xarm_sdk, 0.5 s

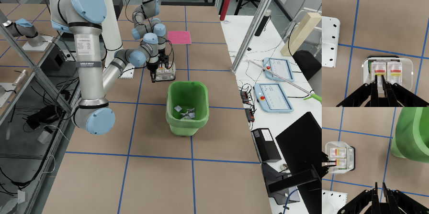R 327 -343 205, 0 0 -100, 14 -99 0, 20. L 360 -99 118, 0 0 -100, 99 14 0, 16. Camera 425 -1125 1021, -4 57 -82, 100 5 -1
right.set_servo_cartesian([327.3, -343.3, 205.2, 180.0, 0.1, 7.9])
right.set_gripper_position(197)
left.set_servo_cartesian([360.4, -99.1, 118.4, 179.7, 0.2, 98.3])
left.set_gripper_position(159)

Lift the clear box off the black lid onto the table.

right.set_servo_cartesian([327.2, -343.3, 205.1, 179.9, 0.2, 7.9])
left.set_servo_cartesian([483.3, -80.9, 123.7, 185.1, 0.1, 97.9])
left.set_gripper_position(153)
